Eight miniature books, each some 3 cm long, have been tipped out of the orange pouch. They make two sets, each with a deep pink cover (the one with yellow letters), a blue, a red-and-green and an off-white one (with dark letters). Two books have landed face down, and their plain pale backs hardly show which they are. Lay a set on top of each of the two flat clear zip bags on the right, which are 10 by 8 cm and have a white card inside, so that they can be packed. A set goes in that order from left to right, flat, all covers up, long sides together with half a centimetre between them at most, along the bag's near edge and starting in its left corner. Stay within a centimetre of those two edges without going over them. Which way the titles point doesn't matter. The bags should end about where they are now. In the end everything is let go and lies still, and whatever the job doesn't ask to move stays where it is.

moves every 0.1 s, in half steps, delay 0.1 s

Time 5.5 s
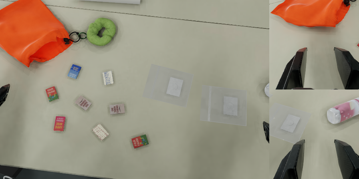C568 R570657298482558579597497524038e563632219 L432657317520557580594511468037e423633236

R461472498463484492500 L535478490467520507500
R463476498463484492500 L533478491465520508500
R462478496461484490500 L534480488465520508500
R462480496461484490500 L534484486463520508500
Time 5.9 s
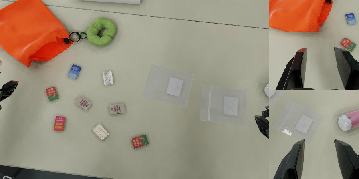C568 R563650300478576561593496537038e570622231 L441650317528573562586509450037e418624249

R461484492461486490500 L532488487463518508500
R461492492459486491500 L534494486461518509500
R463496492459486489500 L534502486461518509500
R464510494472484494500 L525512492473506506500e509456543
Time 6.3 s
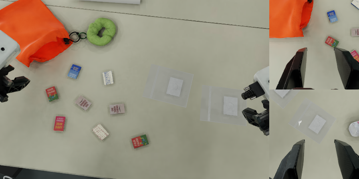C568 R555646301478587544588498548038e571614242 L448647316531583545579504438037e417616260

R459522493484480501500 L515520501482496504500e510482528
R446520504498472509500 L519520512492488500500
R432510517505464511500e495488515 L522512526498484500500
R425506523509458512500e494488520 L522514524496482501500
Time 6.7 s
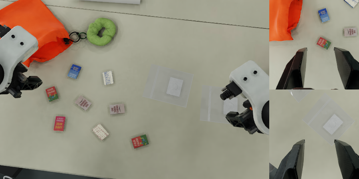C568 R547649300472591532579503561038e570610248 L453650317530588537578500438037e420613267

R423508521507458515500 L520514524494482501500
R424510519507458513500 L526514523496484501500
R428506524510458510500 L528514525496484501500
R432506525510460510500 L528512525496484499500
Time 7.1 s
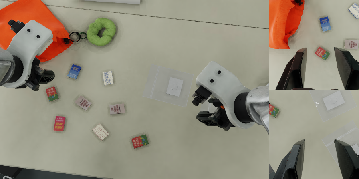C568 R532652301456587523559508580038e568610252 L457653321525589539584501445037e425616274

R432506527510460510500 L526512525498484498500
R432506527510460510500 L526512525498484500500e519492522
R430506528510460510500 L529510528500484500500e517486523
R432508527510460510500 L529510530500484498500
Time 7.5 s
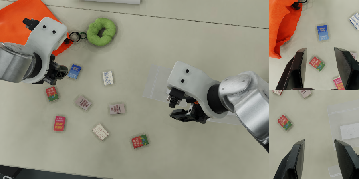C568 R518655304445582513536509593038e564613258 L462656325520590539588501453037e430618278

R432508527510460510500 L531514528498484498500
R435510529512460510500 L531512530500484498500
R441510527512462510500 L525510529500484500500
R462504525510476506500 L515504523502488500500
